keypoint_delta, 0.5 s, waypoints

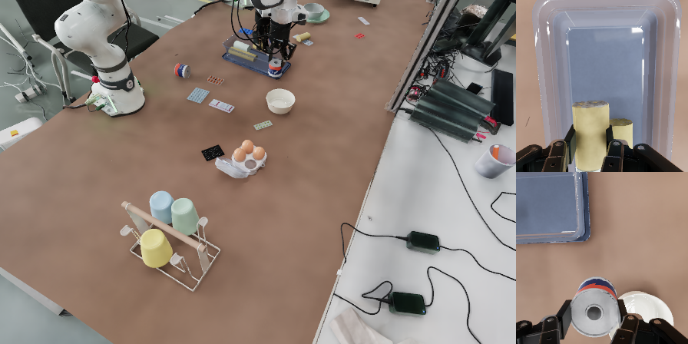R 104 702 1061, 0 100 2, 86 2 -51, 53. L 46 769 1289, -3 100 1, -50 -1 -87, 33. Camera 848, 3 81 59, 100 -4 0

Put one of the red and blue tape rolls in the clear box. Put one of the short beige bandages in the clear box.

R491490512535501476466499516 L506524500522501526489500469
